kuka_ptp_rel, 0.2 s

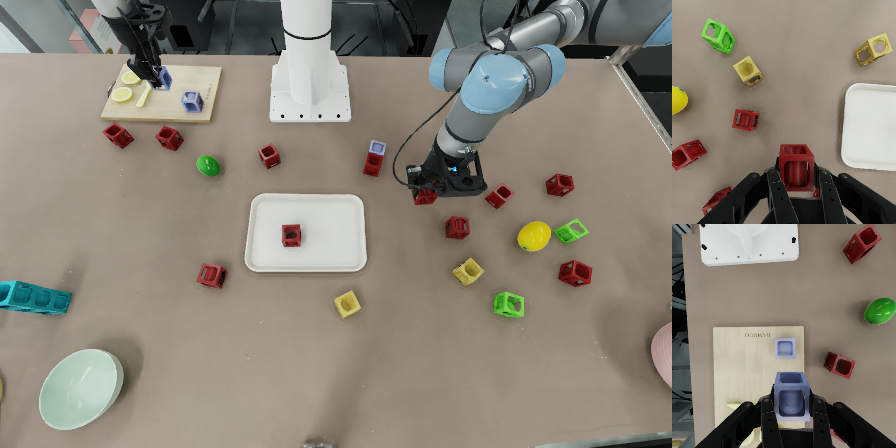R joints -14 -130 140 -57 80 14, 80 -424 127, 0 -1 -100, 100 -6 0, 46. L joints -42 -114 -105 -89 -118 -60, 466 272 125, 0 0 -100, 3 -100 0, 45. Camera 804 10 700, -41 7 -91, 5 100 5

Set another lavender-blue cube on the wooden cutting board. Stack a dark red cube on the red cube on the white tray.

R: PTP_REL {A1 -0.10, A2 0.88, A3 -2.01, A4 1.12, A5 -0.07, A6 0.11}
R: GRIP(5.1)
L: GRIP(5.2)
